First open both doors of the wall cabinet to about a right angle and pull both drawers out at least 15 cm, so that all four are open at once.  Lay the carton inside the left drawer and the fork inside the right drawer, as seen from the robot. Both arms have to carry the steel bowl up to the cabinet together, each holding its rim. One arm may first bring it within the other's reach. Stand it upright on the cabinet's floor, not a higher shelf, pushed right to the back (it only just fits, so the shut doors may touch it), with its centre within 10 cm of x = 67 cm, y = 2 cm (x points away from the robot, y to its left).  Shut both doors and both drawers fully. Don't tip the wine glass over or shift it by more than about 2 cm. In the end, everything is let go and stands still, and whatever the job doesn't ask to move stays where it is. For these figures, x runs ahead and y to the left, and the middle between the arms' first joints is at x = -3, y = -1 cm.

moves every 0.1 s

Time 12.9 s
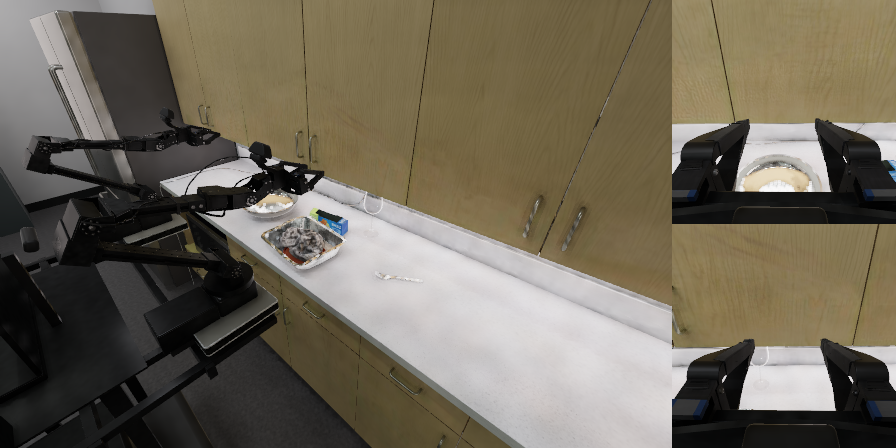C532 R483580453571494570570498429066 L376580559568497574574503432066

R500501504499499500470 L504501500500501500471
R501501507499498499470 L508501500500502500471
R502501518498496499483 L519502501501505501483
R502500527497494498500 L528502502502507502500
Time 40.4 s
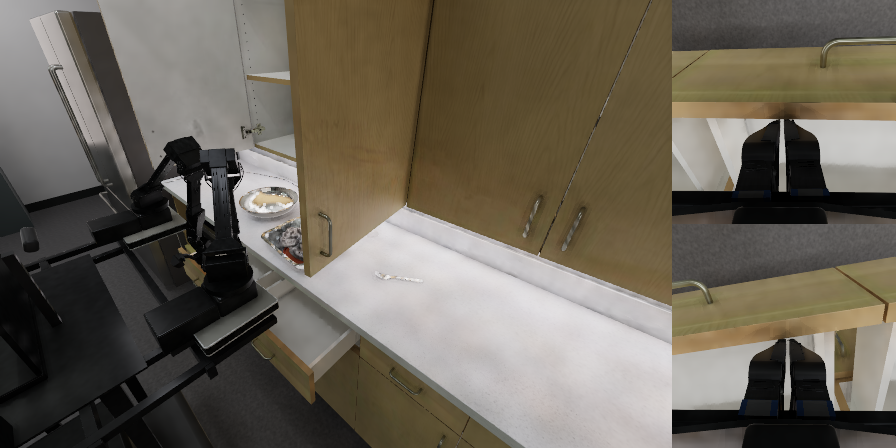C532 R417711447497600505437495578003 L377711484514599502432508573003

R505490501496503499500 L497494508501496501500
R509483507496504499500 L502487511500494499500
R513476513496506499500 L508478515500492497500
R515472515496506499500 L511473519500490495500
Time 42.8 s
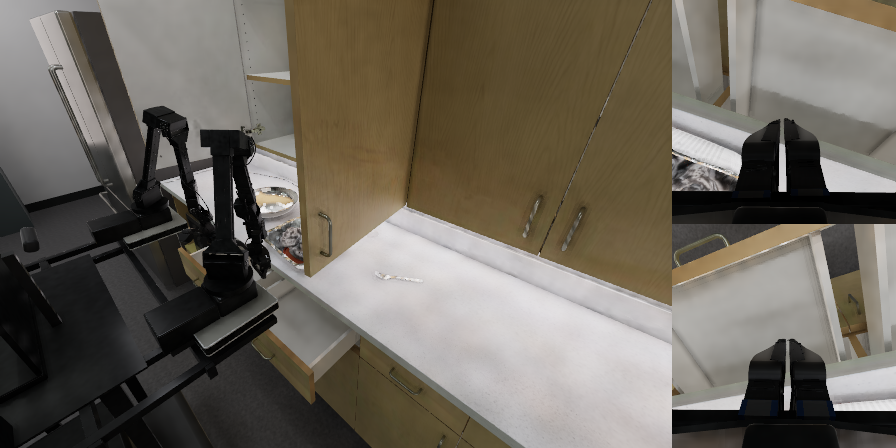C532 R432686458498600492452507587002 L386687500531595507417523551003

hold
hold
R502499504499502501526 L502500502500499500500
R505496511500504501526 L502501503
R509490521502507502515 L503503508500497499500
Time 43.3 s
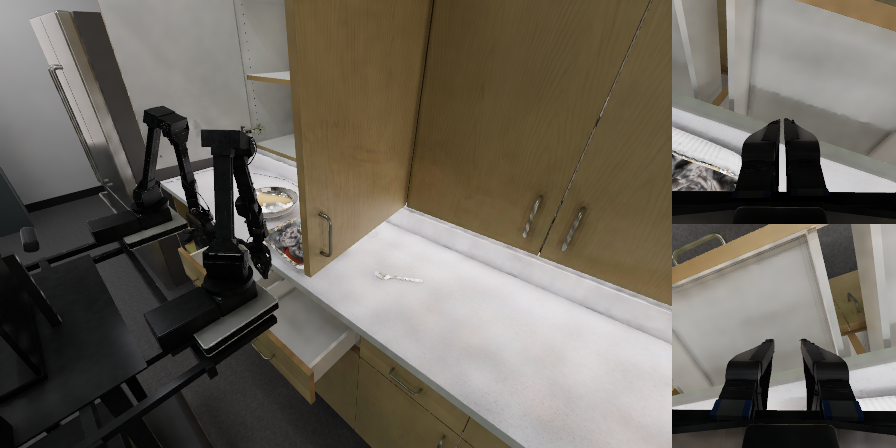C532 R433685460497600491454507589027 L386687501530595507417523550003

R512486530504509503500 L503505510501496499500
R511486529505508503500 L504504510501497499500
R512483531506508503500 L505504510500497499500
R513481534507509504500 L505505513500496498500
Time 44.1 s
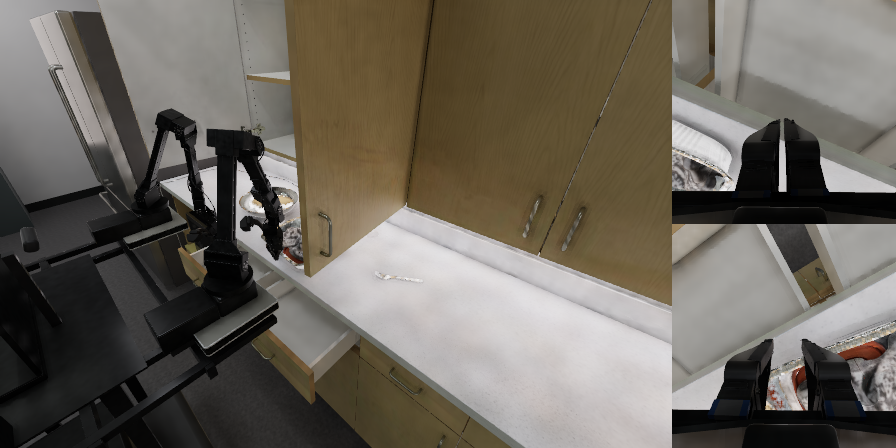C532 R441677479489599502472495596028 L389690509532594510413525542003

R515478539509510504500 L506505515500495498500
R517478541509510505500 L506504517500494498500
R516479542509510505500 L506503518499494497500
R516481539508509505500 L506502517499495497500
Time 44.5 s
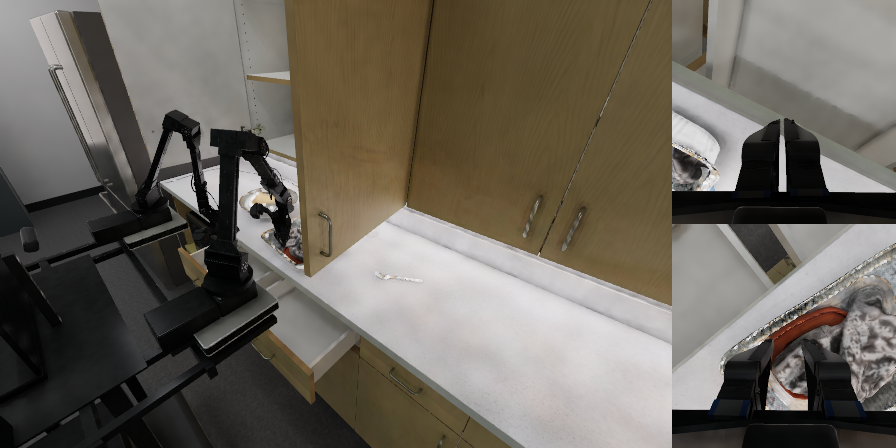C532 R447671492484598513484484597028 L391692515533594512410527534003

R516486538508509505500 L504501518500496497500
R517489539508510505500 L504499519500496497500
R515490536508509505500 L503499517500496498500
R516492536508509505500 L501498517500497498500
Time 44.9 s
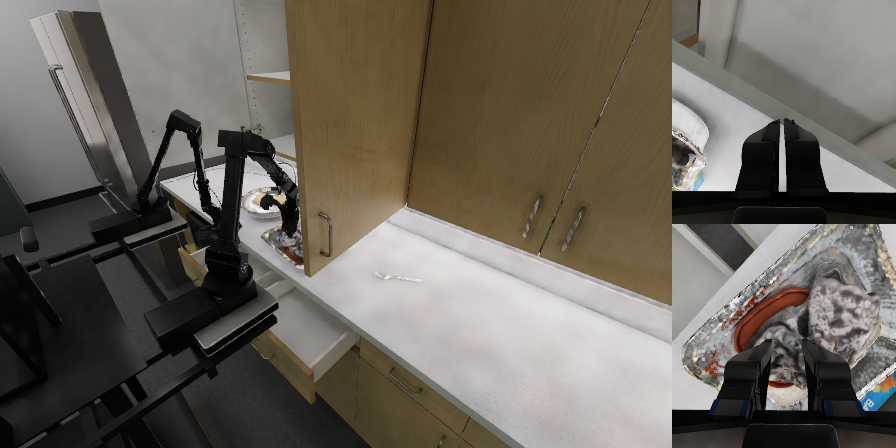C532 R452668503480595523495476597028 L391692521534593513409529530003

R518493539508510505500 L499497518499497498500
R516494534507508504500 L498496515500497498500
R517493534508508504500 L497495516
R519492537509509504500 L496493516501500497500
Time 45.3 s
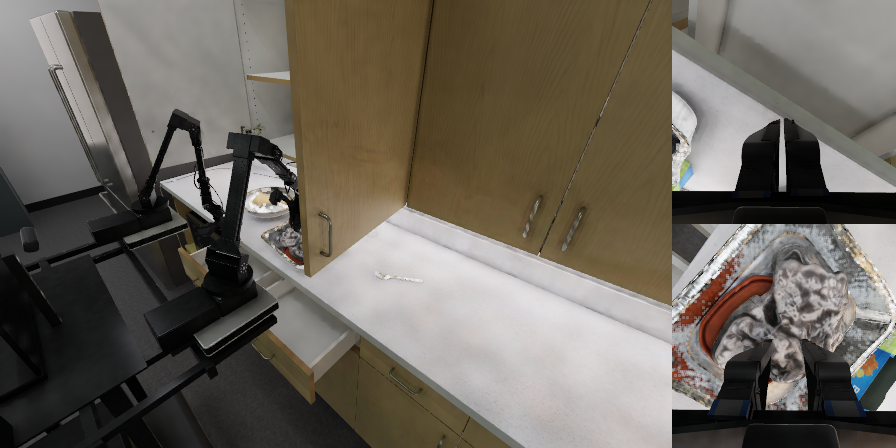C532 R458668514478592532506468595028 L390692527535593514408530526003

R518492533508508503500 L496493515
R519489534508508503500 L493493515
R520487537509508504500 L490494512
R519486534509508504500 L490494511
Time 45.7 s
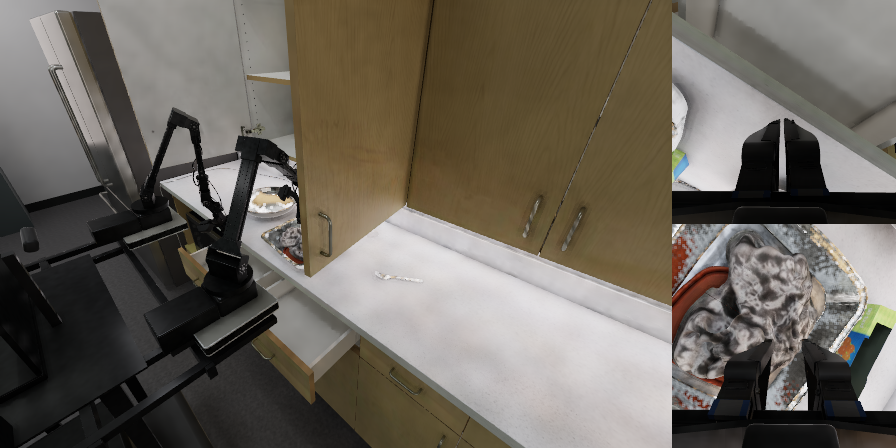C532 R464667525478588541516461591028 L388691532536592514409532526003

R521487534509508504500 L488496511501502500500
R522486538510509504500 L487496511501504500500
R520488533509508504500 L489496510501503500500
R521494533509509504500 L488495511501504499500
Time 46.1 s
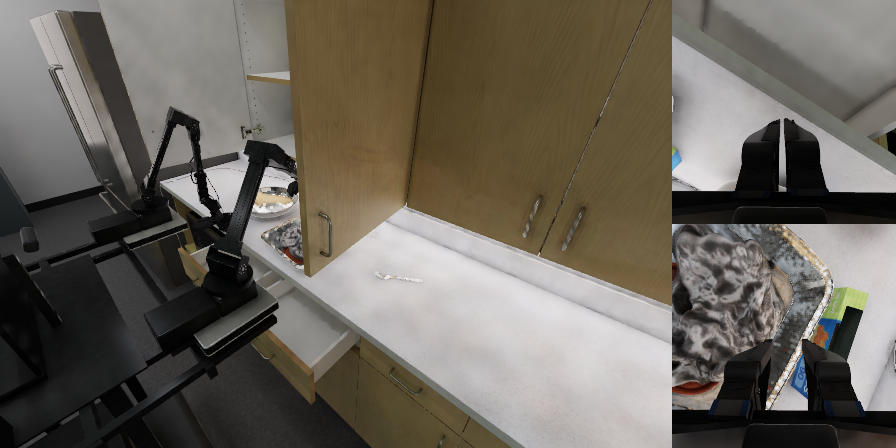C532 R471666535478583551527455585028 L384691536536592514409531528003

R522499535509511505500 L486495511501505499500
R519497530507509504500 L488495509501503499500
R520502528506509505500 L489494510502503500500
R521507529506511506500 L489493512502505499500
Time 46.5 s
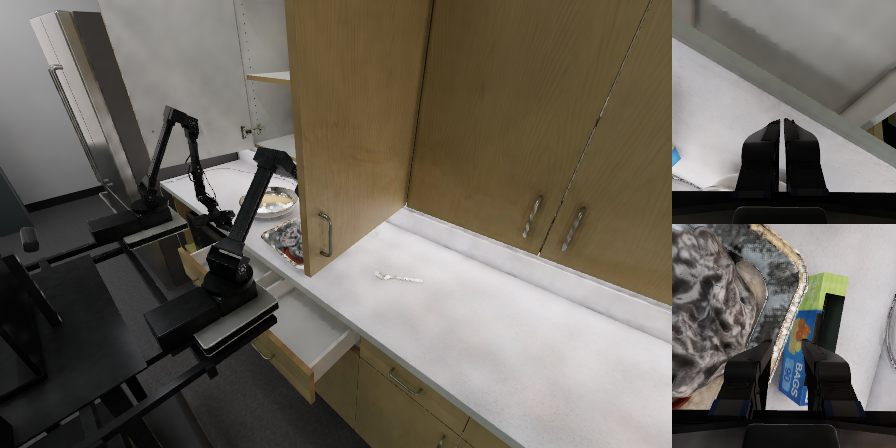C532 R477671544479579558538452579028 L380690541537592513410531532003

R518505523505510505500 L490494510502504499500
R518501521503508505500 L489493513502503499500
R520499523502508505500 L490492515503505499500
R516496517502505503500 L492493512503503500500
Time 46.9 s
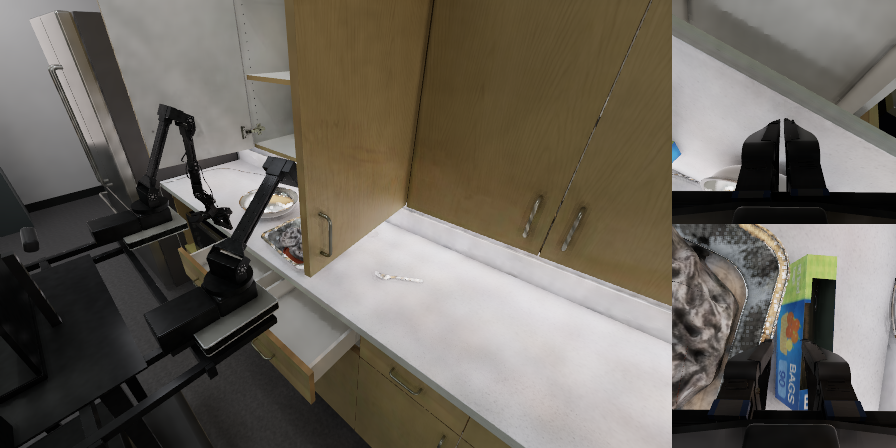C532 R483676550479577560548454575028 L376689546538592514412531535003

R517488513499504501500 L493493514503503500500
R520482511496504501500 L496492516504504499500
R518481510496503500500 L495493517504503499500
R518483507497502498500 L497493517504502499500
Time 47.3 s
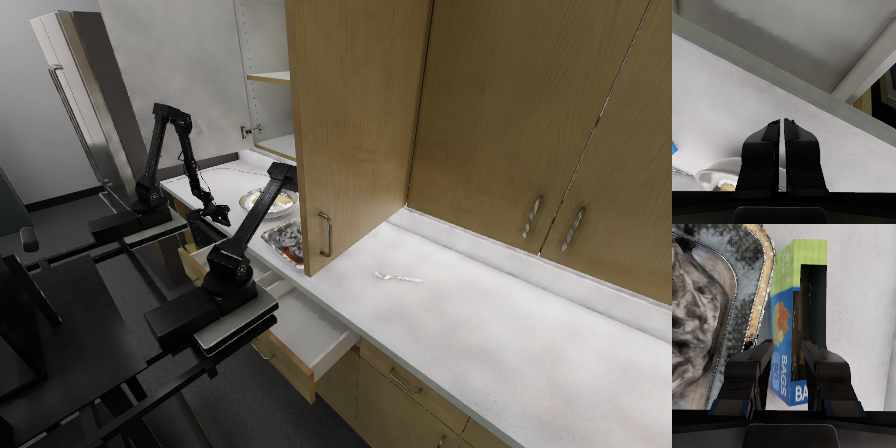C532 R487676551479581555551461576028 L373688550538591515413530538003

R516486505497502497500 L499493514503502499500
R516487505498503498500 L500493512503502499500
R514485506499503498500 L499494511503502499500
R511488506500502498500 L500495510503501499500
